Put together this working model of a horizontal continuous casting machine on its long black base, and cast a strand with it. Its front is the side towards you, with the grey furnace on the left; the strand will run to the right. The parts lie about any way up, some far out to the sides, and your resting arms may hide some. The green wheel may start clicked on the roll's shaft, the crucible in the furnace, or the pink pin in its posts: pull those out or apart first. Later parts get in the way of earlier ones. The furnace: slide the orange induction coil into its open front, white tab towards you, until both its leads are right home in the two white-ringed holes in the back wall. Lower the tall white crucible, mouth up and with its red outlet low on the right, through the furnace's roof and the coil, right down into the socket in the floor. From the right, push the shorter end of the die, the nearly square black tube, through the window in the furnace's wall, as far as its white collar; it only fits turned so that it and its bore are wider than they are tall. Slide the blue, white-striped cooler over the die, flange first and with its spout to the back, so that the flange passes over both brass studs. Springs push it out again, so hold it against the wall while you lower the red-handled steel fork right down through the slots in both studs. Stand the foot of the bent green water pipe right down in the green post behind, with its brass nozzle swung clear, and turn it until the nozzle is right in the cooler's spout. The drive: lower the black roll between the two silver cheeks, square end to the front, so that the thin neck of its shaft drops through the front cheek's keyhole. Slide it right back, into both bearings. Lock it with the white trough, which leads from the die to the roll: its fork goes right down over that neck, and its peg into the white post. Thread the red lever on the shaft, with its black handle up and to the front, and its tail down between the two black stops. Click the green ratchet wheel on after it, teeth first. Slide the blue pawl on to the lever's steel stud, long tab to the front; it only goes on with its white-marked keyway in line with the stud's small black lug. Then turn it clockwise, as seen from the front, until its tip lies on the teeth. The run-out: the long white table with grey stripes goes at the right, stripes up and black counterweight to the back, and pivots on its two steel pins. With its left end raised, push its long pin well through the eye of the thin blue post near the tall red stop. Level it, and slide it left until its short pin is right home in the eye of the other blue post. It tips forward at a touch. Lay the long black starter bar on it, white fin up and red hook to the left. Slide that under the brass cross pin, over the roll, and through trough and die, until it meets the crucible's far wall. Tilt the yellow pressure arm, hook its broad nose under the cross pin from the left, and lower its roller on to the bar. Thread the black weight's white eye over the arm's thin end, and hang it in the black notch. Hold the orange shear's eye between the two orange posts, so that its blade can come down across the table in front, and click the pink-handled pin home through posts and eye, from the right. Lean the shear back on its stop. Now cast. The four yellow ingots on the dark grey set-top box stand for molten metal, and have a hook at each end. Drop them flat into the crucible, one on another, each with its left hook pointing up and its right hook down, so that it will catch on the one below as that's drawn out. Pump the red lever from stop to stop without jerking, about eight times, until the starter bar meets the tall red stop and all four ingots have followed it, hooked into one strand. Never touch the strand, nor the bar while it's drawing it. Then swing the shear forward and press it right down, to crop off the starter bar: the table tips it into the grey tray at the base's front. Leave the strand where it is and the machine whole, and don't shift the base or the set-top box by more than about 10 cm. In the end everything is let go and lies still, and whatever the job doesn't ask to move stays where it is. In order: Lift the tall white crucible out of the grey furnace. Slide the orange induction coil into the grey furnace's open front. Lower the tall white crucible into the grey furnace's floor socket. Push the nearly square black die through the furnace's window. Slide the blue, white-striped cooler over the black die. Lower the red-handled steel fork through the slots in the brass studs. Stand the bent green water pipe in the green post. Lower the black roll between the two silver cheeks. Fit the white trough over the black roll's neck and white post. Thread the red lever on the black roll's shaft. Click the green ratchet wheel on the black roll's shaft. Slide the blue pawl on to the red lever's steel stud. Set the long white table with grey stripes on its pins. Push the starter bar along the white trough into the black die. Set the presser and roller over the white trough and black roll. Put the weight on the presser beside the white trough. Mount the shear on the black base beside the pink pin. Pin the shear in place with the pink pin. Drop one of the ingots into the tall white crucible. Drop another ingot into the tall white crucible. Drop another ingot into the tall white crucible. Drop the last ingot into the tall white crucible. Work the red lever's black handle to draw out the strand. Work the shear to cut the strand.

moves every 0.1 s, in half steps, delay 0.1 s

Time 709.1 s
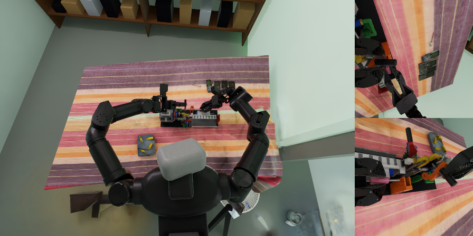C572 R535799360428568483501526597014e592711298 L510776363572564528570437466015e408686301

L522502503497498500490
L522502503
L522502503
L526502501
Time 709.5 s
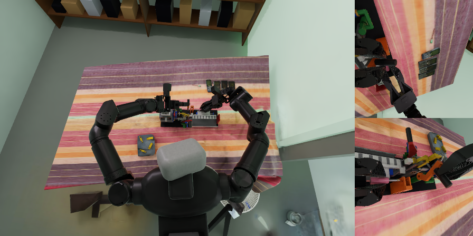C572 R535799360428568483501526597014e592711298 L516776363572564528570436467015e412687303

L522502503
L521502504
L515502503
L512502503
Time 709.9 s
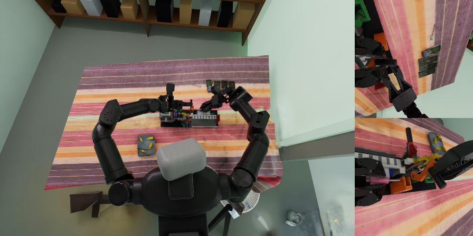C572 R535799360428568483501526597014e592711298 L520776363572564528570436467015e415688304

L512506503
L512506503
L508506504
L502508506
